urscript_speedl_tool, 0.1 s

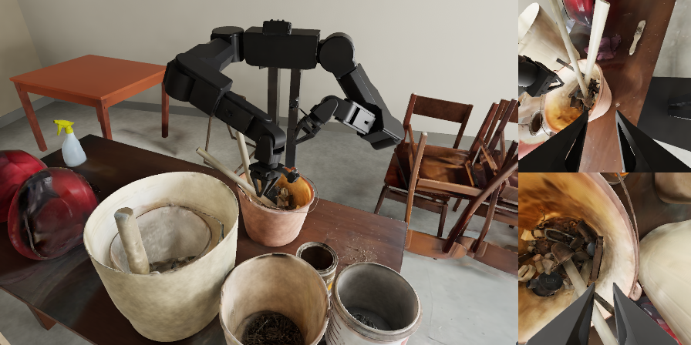R 9 608 782, -17 97 -19, -59 -26 -77, 26. L 122 542 981, -68 68 -27, 4 40 92, 40. Camera 798, 0 56 83, 100 0 0

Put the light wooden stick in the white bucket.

speedl(in_tool([-0.010, -0.019, 0.129, 0.09, -0.03, 0.29]), a=5) # right
rq_move(190) # right
speedl(in_tool([0.000, 0.000, 0.000, 0.00, 0.00, 0.00]), a=5) # left
rq_move(152) # left
